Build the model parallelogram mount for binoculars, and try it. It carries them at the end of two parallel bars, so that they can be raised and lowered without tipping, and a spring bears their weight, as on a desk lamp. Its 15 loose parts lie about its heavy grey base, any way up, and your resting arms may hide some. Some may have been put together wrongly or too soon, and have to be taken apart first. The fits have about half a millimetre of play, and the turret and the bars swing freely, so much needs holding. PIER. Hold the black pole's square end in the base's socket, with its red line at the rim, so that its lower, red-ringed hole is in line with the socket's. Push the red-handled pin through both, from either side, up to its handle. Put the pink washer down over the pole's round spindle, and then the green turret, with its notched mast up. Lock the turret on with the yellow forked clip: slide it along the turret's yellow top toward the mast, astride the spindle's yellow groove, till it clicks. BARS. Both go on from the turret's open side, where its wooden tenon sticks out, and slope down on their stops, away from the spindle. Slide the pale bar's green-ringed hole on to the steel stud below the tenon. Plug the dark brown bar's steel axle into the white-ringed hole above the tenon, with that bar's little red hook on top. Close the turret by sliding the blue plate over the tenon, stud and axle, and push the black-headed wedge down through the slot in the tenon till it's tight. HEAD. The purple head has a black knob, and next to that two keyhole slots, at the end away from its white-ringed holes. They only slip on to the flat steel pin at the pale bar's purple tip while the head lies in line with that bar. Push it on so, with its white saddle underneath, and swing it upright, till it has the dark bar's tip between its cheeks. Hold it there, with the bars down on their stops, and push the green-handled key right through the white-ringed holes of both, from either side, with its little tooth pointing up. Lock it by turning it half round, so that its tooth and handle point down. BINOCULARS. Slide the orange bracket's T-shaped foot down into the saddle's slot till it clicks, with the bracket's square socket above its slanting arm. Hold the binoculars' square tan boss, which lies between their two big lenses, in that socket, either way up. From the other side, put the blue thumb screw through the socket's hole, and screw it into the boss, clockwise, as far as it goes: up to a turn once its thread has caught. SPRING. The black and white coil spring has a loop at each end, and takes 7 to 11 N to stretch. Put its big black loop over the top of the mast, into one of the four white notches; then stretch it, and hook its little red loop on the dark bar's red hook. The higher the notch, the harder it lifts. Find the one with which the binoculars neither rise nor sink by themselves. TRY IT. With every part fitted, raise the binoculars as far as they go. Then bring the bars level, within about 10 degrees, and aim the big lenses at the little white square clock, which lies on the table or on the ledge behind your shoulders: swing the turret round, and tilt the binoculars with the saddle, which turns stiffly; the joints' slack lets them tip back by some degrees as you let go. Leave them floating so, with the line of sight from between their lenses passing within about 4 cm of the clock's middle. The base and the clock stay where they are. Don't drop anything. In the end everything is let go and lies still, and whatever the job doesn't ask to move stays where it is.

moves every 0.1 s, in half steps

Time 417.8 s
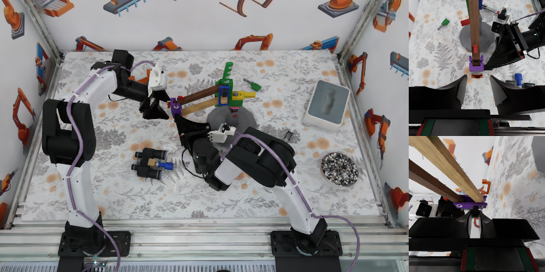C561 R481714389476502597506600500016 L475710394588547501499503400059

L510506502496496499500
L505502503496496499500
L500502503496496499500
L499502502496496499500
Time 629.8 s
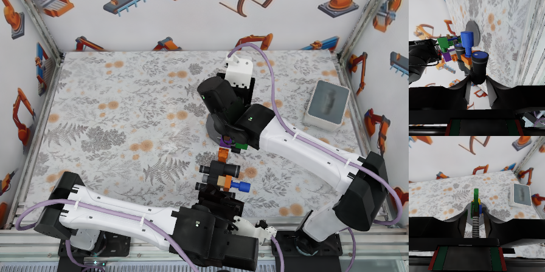C561 R523671383520532593598498480042 L506681313529561573487579440037

R500502500500500500460
R500502500500500500460
R500500500500500500477
R500500500500500500482
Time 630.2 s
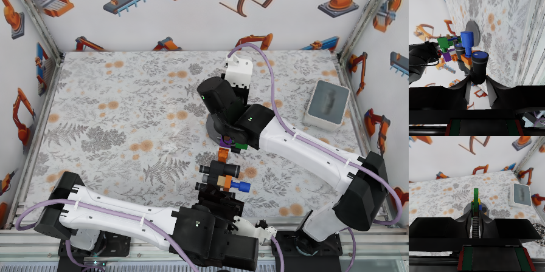C561 R523671383520532593598498480019 L506681313529561573487579440037

R500500500500500500482
R500500500500500500482
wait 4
R504496508503502500490
R507492515506504502490 L500500497
R509490519509506501490
R509488519509506501490
R511488520509506501490 L500500497
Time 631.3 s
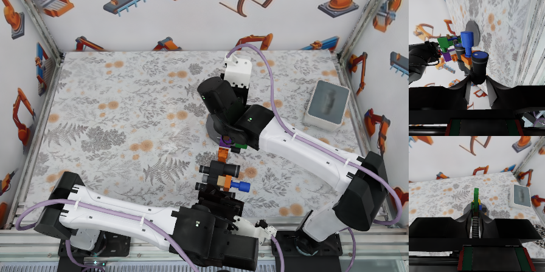C561 R523671383520531593598497480019 L506681313529561573488579440037

R512486521508506503490 L499500494
R514486522509508504490 L499500494
R514484525509508504490 L499500494
R514484525511508505490 L499500494
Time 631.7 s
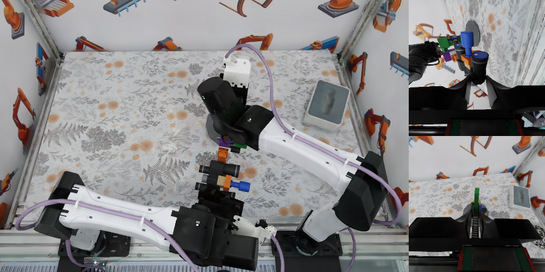C561 R523671384519530594598496481019 L506681313529561574488579439037

R515482528511508505490 L499500494
R518484527511510505490 L499500494
R519484528511510505490 L499500494
R521486527510510507490 L499500494
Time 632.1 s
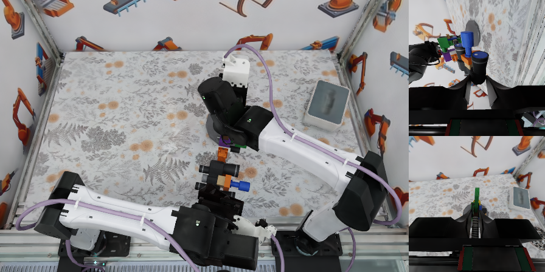C561 R523671384519529594598495482019 L506681313529561574488579439037

R521486527510510507490 L499500494
R519486525510512507490 L500500493
R520486524510512507490 L500500493
R520486524510512507490 L500500493
R520486524510512507490 L500500493
R520486524509512509490 L500500493
R520486524509512509490 L500500493
R520486524509512509490 L500498493
R520486524509512509490 L500498493
R520486524509512509490 L500500493
R520486524509512509490 L500500493
R520486524509512509490 L500500493
R521488527509512509490 L500500493
R521490529509512509490 L500500493
R523490533509512509490 L500500493
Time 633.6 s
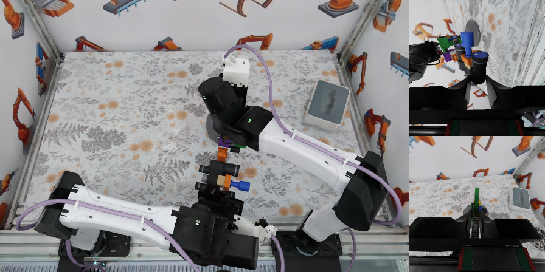C561 R523671385519528594598495482019 L506681313529561574488579439037

R522488538509510509490 L500500493
R523488540508510506490 L500500493
R523488543508510506490 L500500493
R522490538508510506490 L499500492
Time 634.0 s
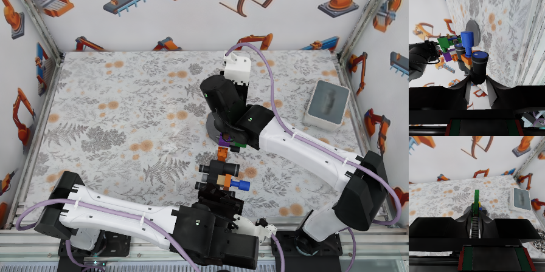C561 R523670386518528594598496482019 L506680313529561574488579439037

R522492535507510505490 L499500492
R522492532507512505490 L499502492
R521492529507512505490 L499502492
R519492528507512505490 L499502492
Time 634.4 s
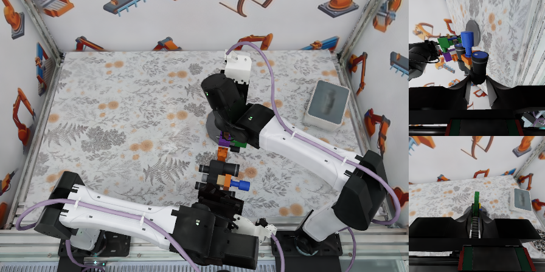C561 R523670387518528594598496482019 L506680313529561574488579439037

R521490527507512505490 L500502493
R521490527507512505490 L500502493
R521490527507512505490 L500500493
R521490527507512505490 L500500493
R521490527507512505490 L500500493
R521490527507512505490 L500500493
R521490527507512505490 L500500493
R521490527507512505490 L500500493
R521474529518510503490 L500500493
R520458531528510502490 L500500493
R521458529529512503490 L500500493
R521456527527512507490 L500500493
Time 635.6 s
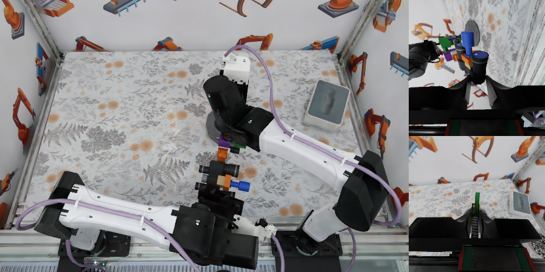C561 R523669388518522596598495483019 L506681313529562573488578439037

R520460524524512507490 L499500494
R520462521521512508490 L499500494
R519464518520512509490 L499498494
R519466518518512510490 L499498494
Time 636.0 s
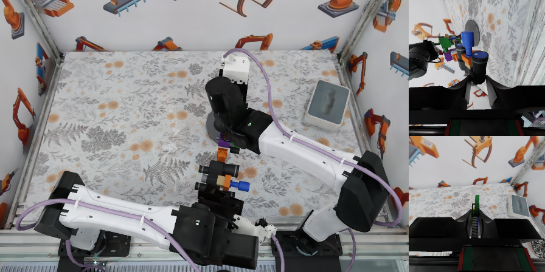C561 R524668389519517597598494482019 L506681313529562573488578439037

R520466517518510510490 L500498493
R520466517518510510490 L502498494
R520466517518510510490 L502498494
R520468517518510510490 L502498494
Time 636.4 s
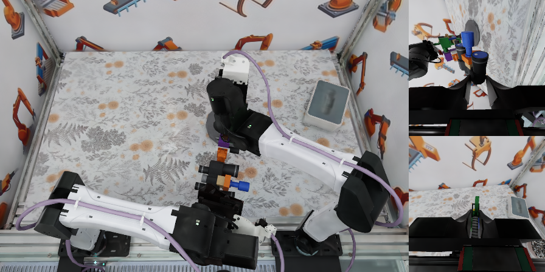C561 R524667389519514597598494482019 L506681313529562573488578439037

R519468515518510510490 L502498494
R520468517518510510490 L502498494
R521472515515510510490 L502498494
R520478514513508509490 L502498494
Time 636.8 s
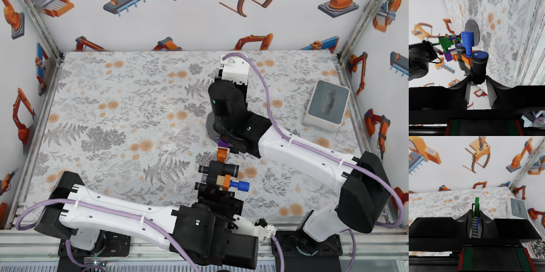C561 R524665389519511598598494481019 L506681313529562573488578439037

R521480515512508511490 L502498494
R521480515510508510490 L502498494
R521482515509510509490 L502498494
R521484515509510509490 L502498494
